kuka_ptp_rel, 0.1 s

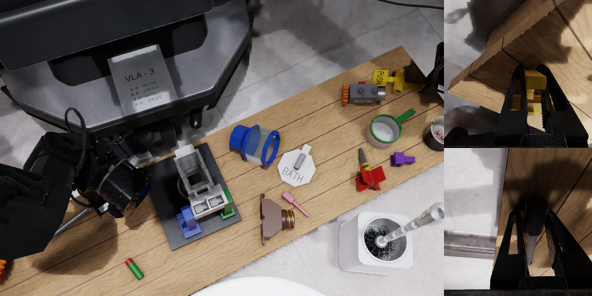R joints 39 136 -49 -32 -39 -79, 180 -145 156, 6 -20 -98, 94 35 -1, 17. L joints 37 135 -59 -14 -30 -21, 180 526 158, -11 -14 -98, 81 -59 -1, 12. Camera 427 4 912, -33 12 -94, 34 94 0

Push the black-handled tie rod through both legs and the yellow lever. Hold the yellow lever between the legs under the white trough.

R: GRIP(0.0)
L: GRIP(0.0)
